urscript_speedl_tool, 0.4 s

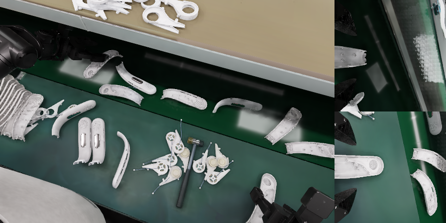R 335 695 6, 27 85 45, 84 1 -53, 85. L -282 686 601, 58 64 50, 66 1 -76, 85. Camera 759, 0 91 40, 100 0 0

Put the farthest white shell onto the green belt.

speedl(in_tool([-0.029, -0.001, -0.035, 0.01, -0.03, -0.05]), a=5) # right
rq_move(20) # right
speedl(in_tool([0.000, 0.000, 0.000, 0.00, 0.00, 0.00]), a=5) # left
rq_move(20) # left
